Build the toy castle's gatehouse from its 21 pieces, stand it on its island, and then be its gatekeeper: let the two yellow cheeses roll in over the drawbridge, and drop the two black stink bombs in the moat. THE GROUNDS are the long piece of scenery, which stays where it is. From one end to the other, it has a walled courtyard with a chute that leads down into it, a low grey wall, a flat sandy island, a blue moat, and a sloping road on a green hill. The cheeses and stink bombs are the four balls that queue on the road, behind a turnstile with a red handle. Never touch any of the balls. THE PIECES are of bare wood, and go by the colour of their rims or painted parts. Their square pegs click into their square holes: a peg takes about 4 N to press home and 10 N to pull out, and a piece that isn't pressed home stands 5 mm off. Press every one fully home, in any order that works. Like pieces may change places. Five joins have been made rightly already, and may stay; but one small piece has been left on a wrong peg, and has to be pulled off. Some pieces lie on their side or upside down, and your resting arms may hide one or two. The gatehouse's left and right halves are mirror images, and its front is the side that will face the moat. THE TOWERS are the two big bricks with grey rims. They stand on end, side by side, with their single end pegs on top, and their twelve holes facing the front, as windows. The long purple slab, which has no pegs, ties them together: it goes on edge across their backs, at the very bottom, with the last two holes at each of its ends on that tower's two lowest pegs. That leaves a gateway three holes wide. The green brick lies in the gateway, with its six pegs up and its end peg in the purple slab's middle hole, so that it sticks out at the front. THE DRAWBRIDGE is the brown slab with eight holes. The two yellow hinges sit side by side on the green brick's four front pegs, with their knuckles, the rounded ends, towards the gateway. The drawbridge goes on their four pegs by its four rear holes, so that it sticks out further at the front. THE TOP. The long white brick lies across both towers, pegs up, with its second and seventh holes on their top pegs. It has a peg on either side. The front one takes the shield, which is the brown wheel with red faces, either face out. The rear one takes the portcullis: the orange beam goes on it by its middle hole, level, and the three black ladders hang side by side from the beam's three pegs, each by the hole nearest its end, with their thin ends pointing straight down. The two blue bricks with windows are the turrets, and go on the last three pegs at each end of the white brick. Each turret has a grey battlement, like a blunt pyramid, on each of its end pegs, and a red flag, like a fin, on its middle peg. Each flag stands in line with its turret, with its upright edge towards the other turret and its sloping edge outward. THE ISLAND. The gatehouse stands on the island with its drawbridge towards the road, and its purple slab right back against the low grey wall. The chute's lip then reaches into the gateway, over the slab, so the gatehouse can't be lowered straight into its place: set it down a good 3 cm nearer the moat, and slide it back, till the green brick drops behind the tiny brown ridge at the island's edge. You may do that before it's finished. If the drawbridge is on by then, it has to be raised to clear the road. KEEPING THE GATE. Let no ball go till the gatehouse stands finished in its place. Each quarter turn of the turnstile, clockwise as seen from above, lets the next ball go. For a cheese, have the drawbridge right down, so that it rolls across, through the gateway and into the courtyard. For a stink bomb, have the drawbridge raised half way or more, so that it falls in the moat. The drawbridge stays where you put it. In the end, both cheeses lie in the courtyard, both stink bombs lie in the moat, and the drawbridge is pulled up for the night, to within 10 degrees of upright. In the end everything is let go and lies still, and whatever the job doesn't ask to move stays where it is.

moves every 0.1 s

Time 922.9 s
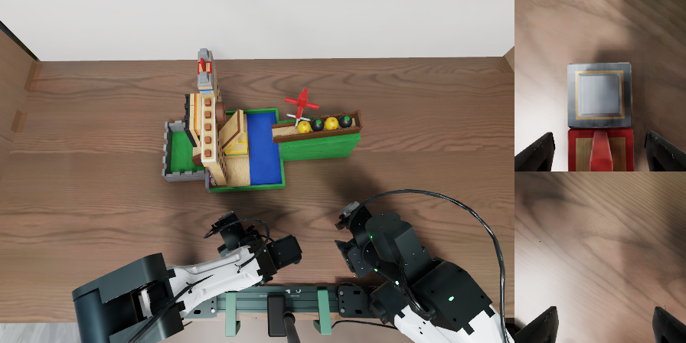C570 R547669278475587543584497555057 L482696280472587541583501555057

hold
L500500501501500500460
L500500501501500500460
L499500500500500500482
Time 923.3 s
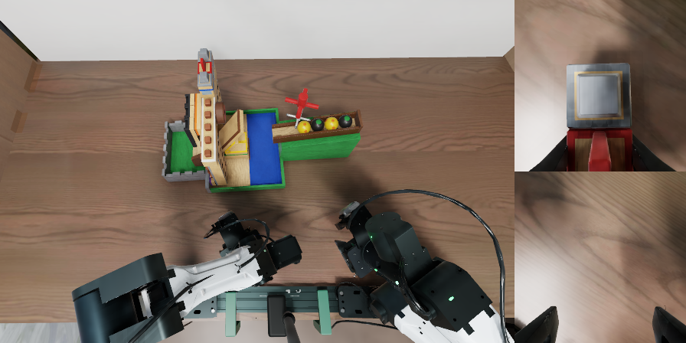C570 R547669278475587543584497555057 L482696280472587541583501555031

L499500500500500500488
L499500500500500500488
L499500500500500500488
L500491500
L500482500
L509467506
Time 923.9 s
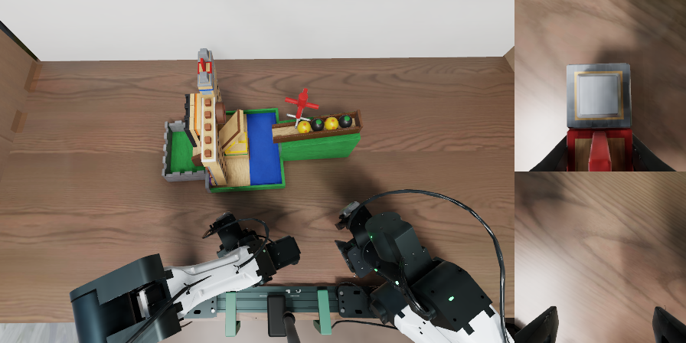C570 R547669278475587543584497555057 L479694279468586539583505555031

L523455514501501495490
L537444525501503491490
L540440530500505490490
L538438534500507490490
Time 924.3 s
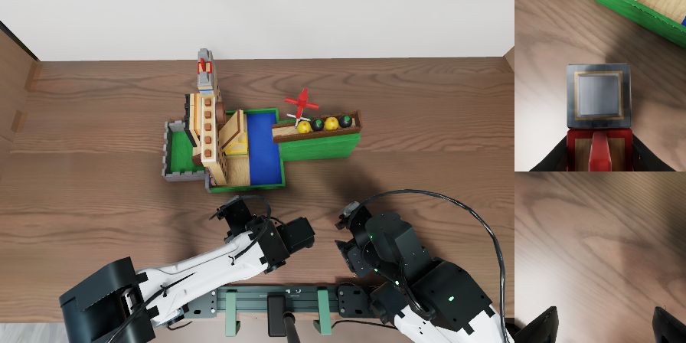C570 R547669278475587543584497555057 L488678286472588539584502554031

L535437535499508490490
L529437537499509492490
L526438538499511492490
L519441540500512494490
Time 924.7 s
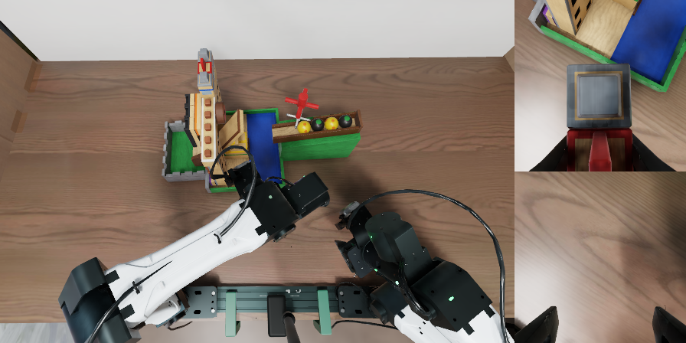C570 R547669278475587543584497555057 L495659299482589541587495549031

L514441540500513494490
L508440541501514495490
L504440541502515496490
L497441540504517497490
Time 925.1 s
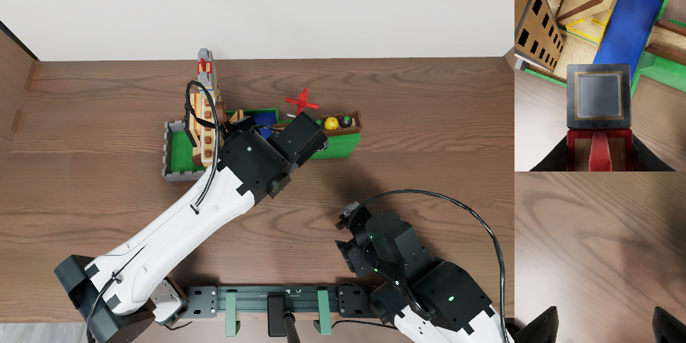C570 R547669278475587543584497555057 L496640313490589544591490541031

L492441540505518498490
L483443538506518500490
L479444537508519501490
L475455529507519503490
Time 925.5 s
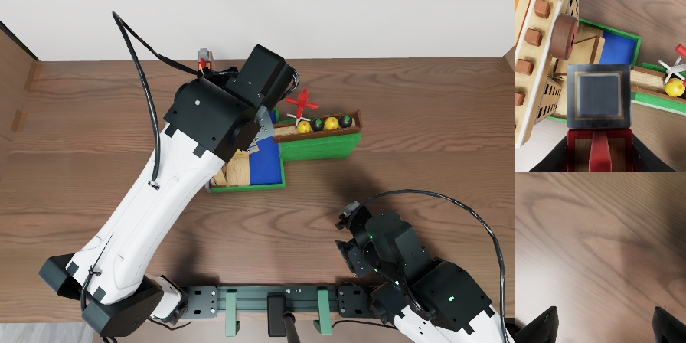C570 R547669278475587543584497555057 L488623327496586551595487529031

L474464521506518505490
L474471516504518506490
L484478510503514504490
L483493502501513504490
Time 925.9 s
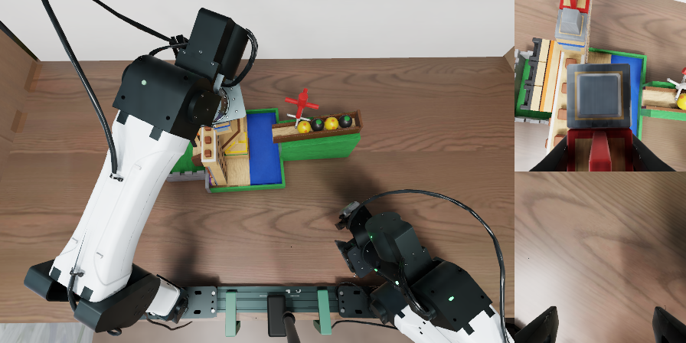C570 R547669278475587543584497555057 L478616333497584555598493517031

L482508494498512505490
L478514490497511505490
L486503490500509502490
L494499489501507500490
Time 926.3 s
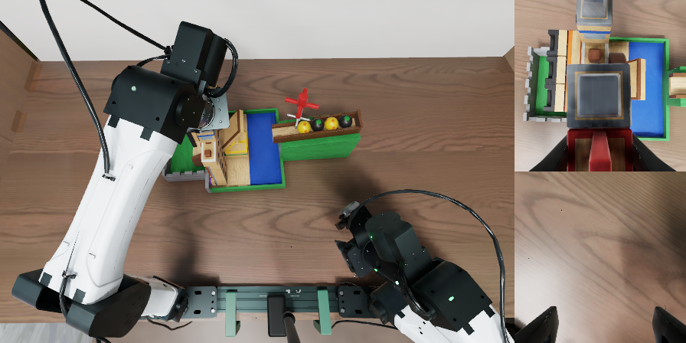C570 R547669278475587543584497555057 L471623332495586550600501509031

L499501488501505499490
L498504487500503498490
L499503489500502498490
L499500491501502497490
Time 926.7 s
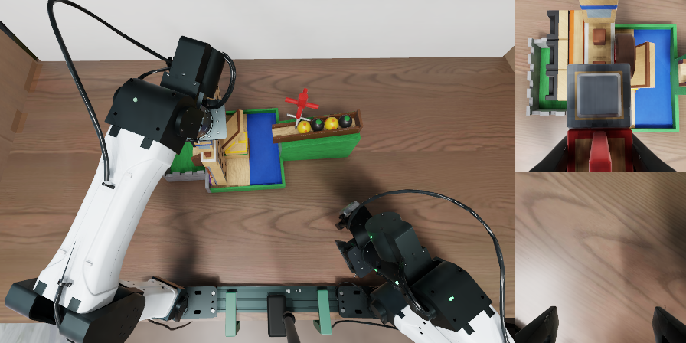C570 R547669278475587543584497555057 L470628328494588547600503507031

L500496493502502497490
L501496495502502497490
L502496496503501497490
L502498497503501497490
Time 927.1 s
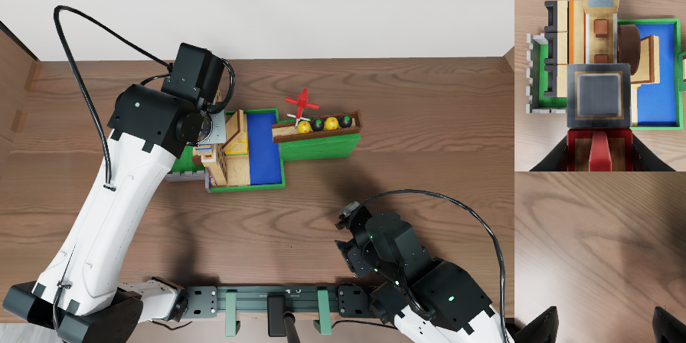C570 R547669278475587543584497555057 L469630328494588546600503506031

L502498497503501497490
L502495497503501496490
L502492497503501496490
L503490497504501496490
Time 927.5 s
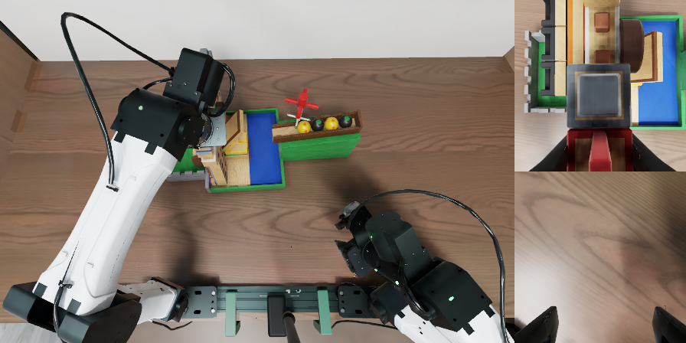C570 R547669278475587543584497555057 L469632328494589546600503506031

L503489497504501497490
L503489497503501497490
L503490497503501497490
L503490498503501497490
L503490497503501497490
L503490497503501497490
L503490498503501497490
L503490497503501497490
L503490497503501497490
L503490497503501497490
L503490498503501497490
L503490497503501497490
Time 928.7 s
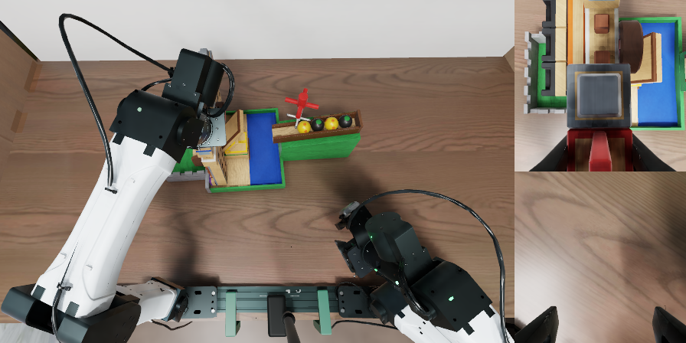C570 R547669278475587543584497555057 L469632327494588547600503506031

L503491498503501497490
L503492498503501497490
L503492498502501497490
L503493498502501497490
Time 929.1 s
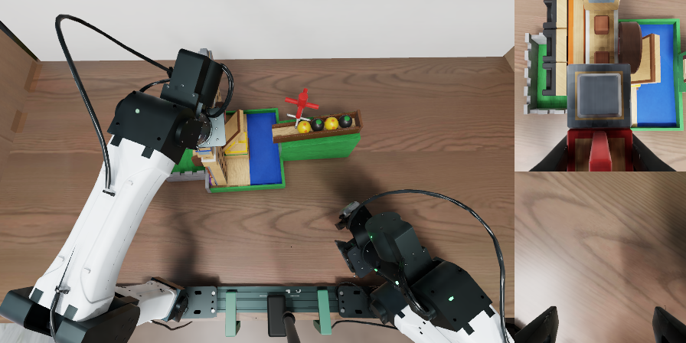C570 R547669278475587543584497555057 L469631327495588547600502506031

L503493499502501498490
L503493499502501498490
L502493499502501498490
L502493499502501498490
L503493499502501498490
L503493499502501498490
L503493499502501498490
L502493499502501498490
L502493499502501498490
L502493499502501498490
L502493499502501498490
L502493499502501498490
L502494499
L503491500
L505488500
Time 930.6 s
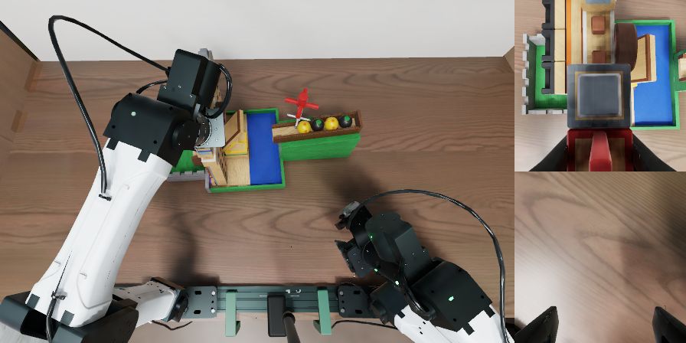C570 R547669278475587543584497555057 L469630326497588548600501505031

L505489501
L504492503
L502500502
L501504502
L501504502
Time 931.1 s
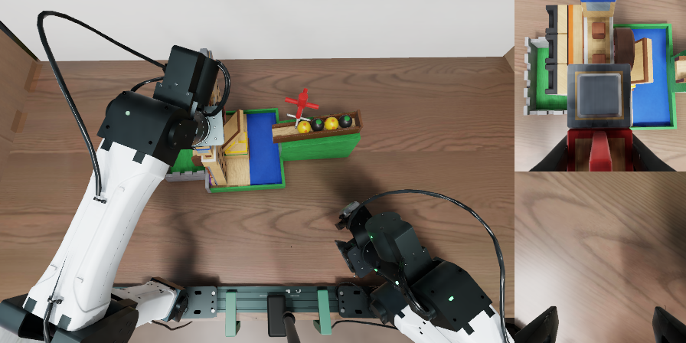C570 R547669278475587543584497555057 L470627327497587550600500505031

L501506502
L500508501
L500508500
L500507499
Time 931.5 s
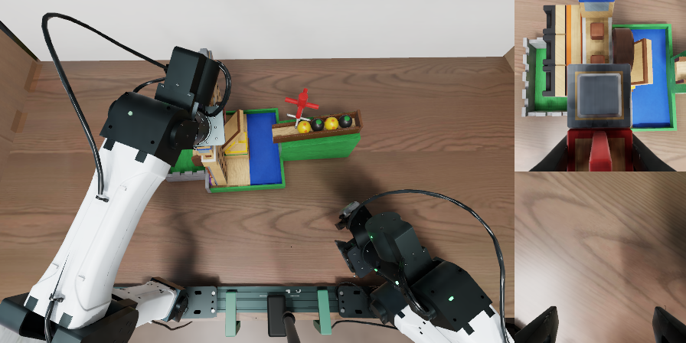C570 R547669278475587543584497555057 L470628327497587550600500505031

L500505499
L500504499
L500503500
L500503500
L500503500
L500503500
L501503500
L500503500
L500503500
L500503500
L500502500
L500502500
L500502500
L500502500
L500502500
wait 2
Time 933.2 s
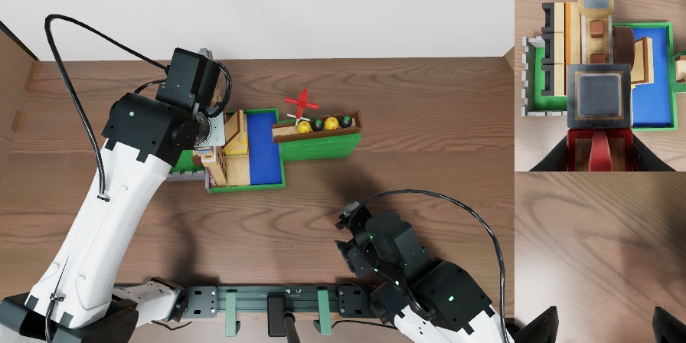C570 R547669278475587543584497555057 L470629327497587549600500505031

L500504500
L499506500
L499508499500499499490
L498506499
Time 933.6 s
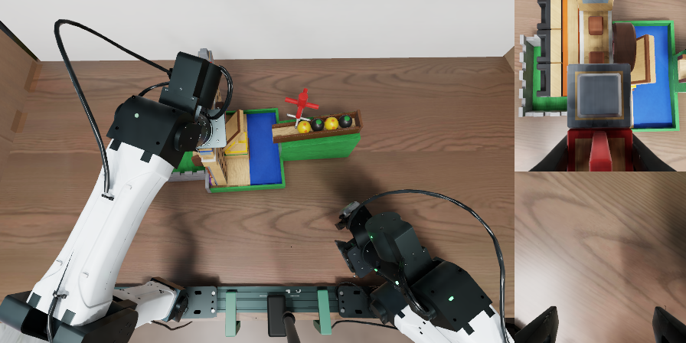C570 R547669278475587543584497555057 L470632327497587549600500505031

L498503499
L498500499
L498499499
L498498499
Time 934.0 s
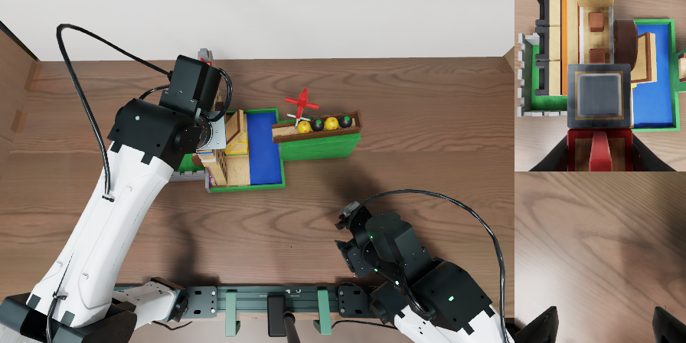C570 R547669278475587543584497555057 L470633327498587549600500505031

L498498500
L498499500
L498499500
L498499500
L498498500
L498498500
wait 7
L500501500
L501503501499500500490
L501505501
L501507502498500501490
L501507502
L501507502
L501509502
L501510502
L501513502497500501490
L501515502497500501490
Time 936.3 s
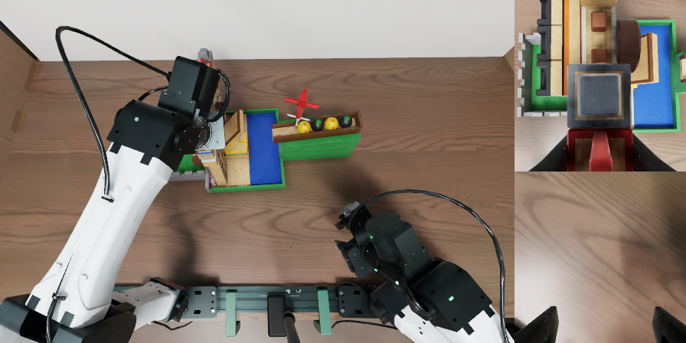C570 R547669278475587543584497555057 L469633327498587549600500506031

L501516503497500501490
L501517503496500502490
L501514503496500502490
L501511502497500501490
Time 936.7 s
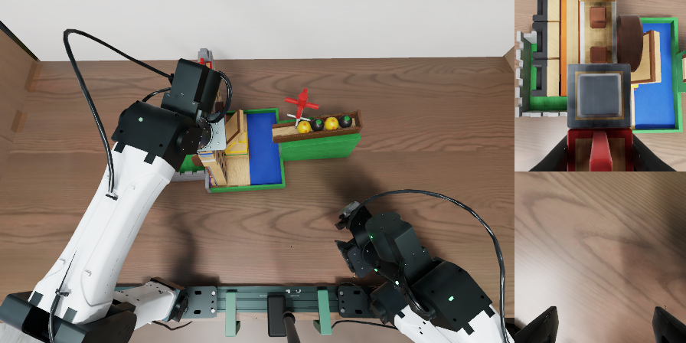C570 R547669278475587543584497555057 L470635327498588548600500505031

L501511502497500501490
L501511502497500501490
L501511502497500501490
L501511502497500501490
L501511502497500501490
L501511502497500501490
L500516500
L500521498
L502530496492501501490
L503540494486501502490
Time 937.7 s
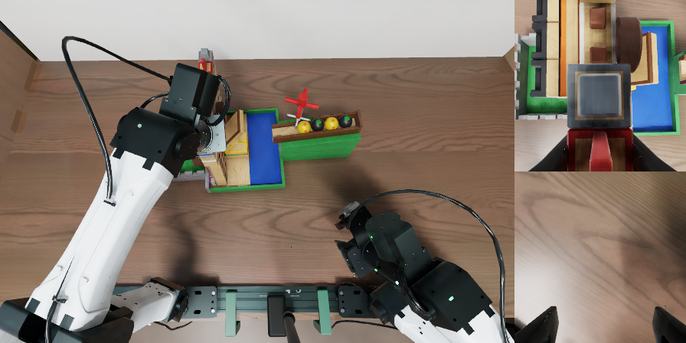C570 R547669278475587543584497555057 L470635327499586550600498505031

L504545493483501502490
L504550491481501503490
L504548492479501505490
L505544493478501506490
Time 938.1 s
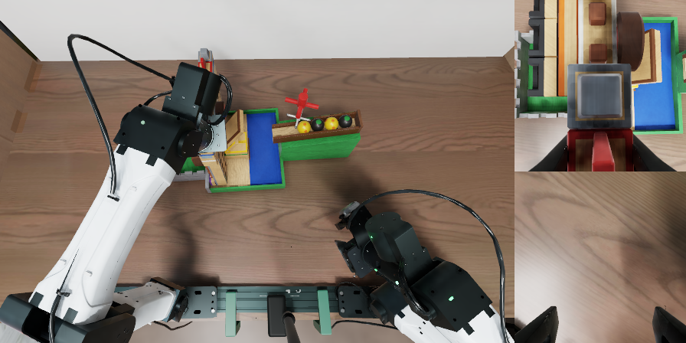C570 R547669278475587543584497555057 L470636327498588548600500505031

L505543492484501506490
L505543491491501505490
L502542491492501500490
L500542491490501496490
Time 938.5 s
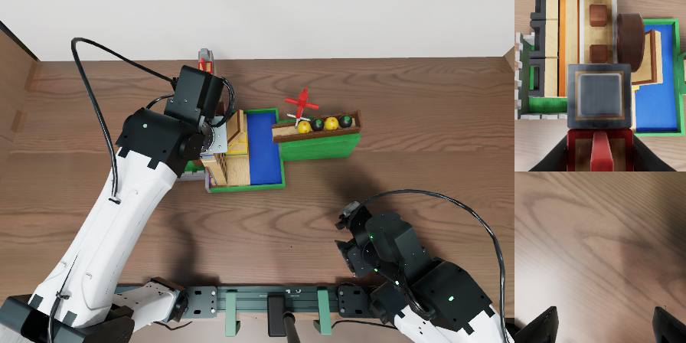C570 R547669278475587543584497555057 L470637327497586551600500506031

L502542492483502496490
L504542493476502496490
L507543493476502502490
L509543493478501507490
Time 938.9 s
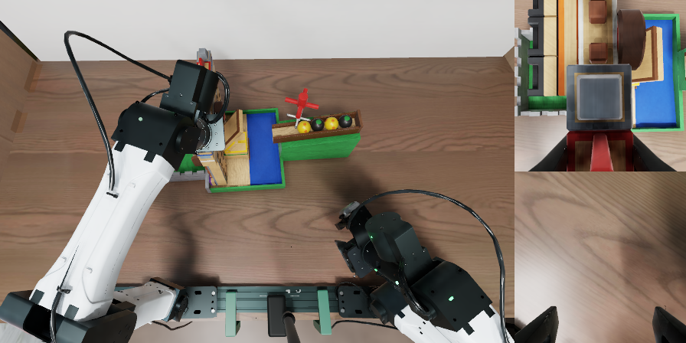C570 R547669278475587543584497555057 L469637327498589546600500505031

L507543491486501502490
L504543491493501497490
L503541491490501498490
L505541491484501502490
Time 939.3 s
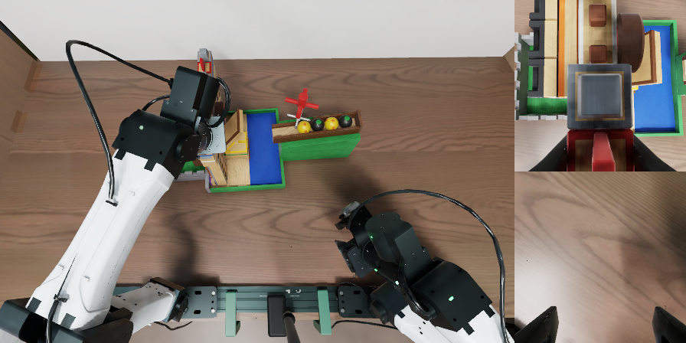C570 R547669278475587543584497555057 L469637327498586551600499505031

L504526494487501502490
L502512497493500501490
L500503498497500501490
L499494499500500501490
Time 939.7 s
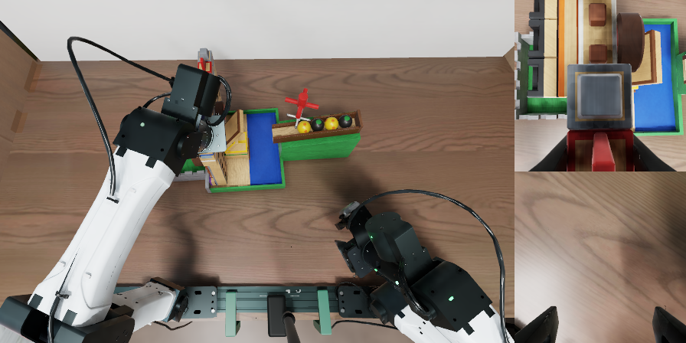C570 R547669278475587543584497555057 L470637328498587550600499505031

L499497499
L500498499
hold
L500498499
L500498499
L500498499
L500498499
